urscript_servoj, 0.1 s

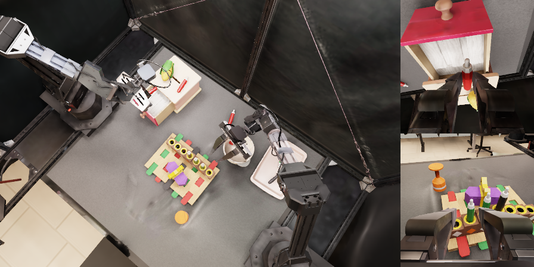R joints -44 33 2 55 96 -135, 132 -81 128, -89 27 -38, 27 96 3, 28. L joints 16 -24 50 37 57 -78, 166 263 136, 51 -5 -86, 22 97 7, 13. Camera -63 -174 1107, 22 18 -96, 61 -79 -1
servoj([-0.7750, 0.5712, 0.0379, 0.9685, 1.6757, -2.3637]) # right
rq_move(140) # right
servoj([0.2849, -0.4169, 0.8732, 0.6421, 0.9996, -1.3649]) # left
rq_move(202) # left

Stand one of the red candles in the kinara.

servoj([-0.8289, 0.3682, 0.1283, 0.7081, 1.5221, -2.3733]) # right
rq_move(134) # right
servoj([0.2198, -0.3859, 0.7888, 0.7210, 1.0377, -1.0930]) # left
rq_move(255) # left
